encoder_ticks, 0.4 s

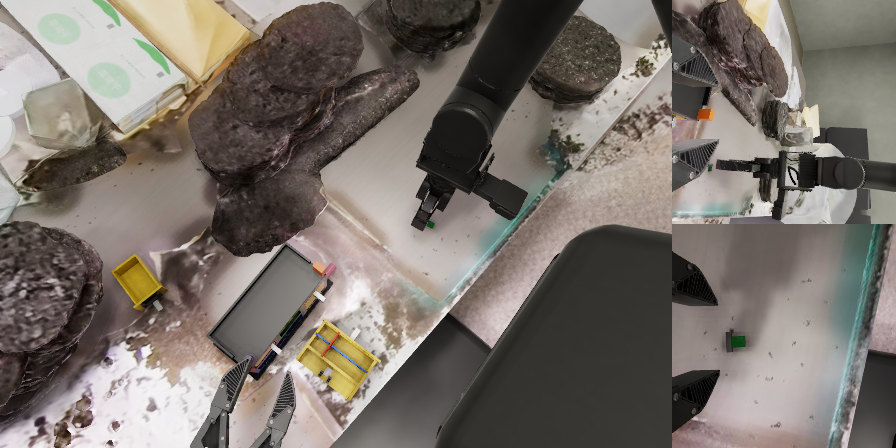R joints -103 -34 168 -108 42 -3 18, 276 -282 46, 0 1 -100, -23 97 1, 59. L joints -22 83 -86 -117 34 -38 -4, 256 115 273, 42 -89 -19, -90 -43 0, 51. Camera 178 68 946, 22 -23 -95, -72 -69 0
881,1661,3960,822,2530,2011,2257,59,1793,2987,1073,720,2433,1617,2006,51

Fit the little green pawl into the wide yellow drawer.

924,1634,3911,856,2582,1972,2278,60,1793,2987,1073,720,2433,1617,2006,50
